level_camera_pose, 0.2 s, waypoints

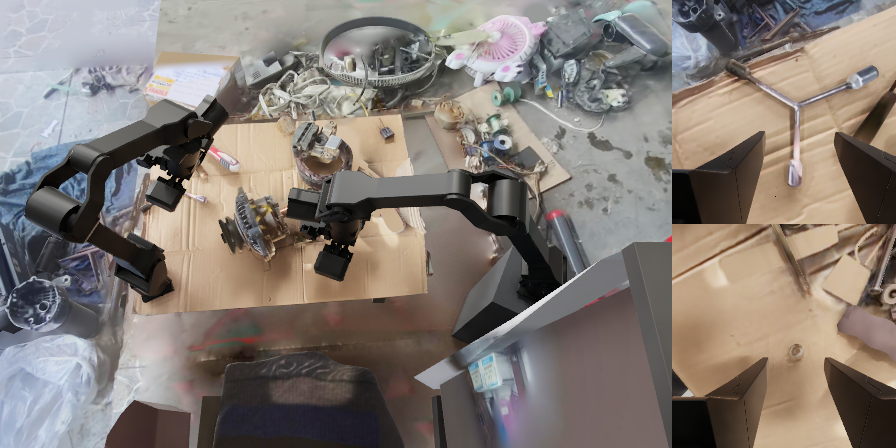R 12 957 359, 0 100 0, 35 0 94, 41. L -346 922 499, -37 93 8, 33 5 94, 50. Camera 990, -1 92 39, 100 1 0
R503739340500600500535500594041 L413731375463593508533505594050

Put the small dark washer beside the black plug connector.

R503739340500600500535500594040
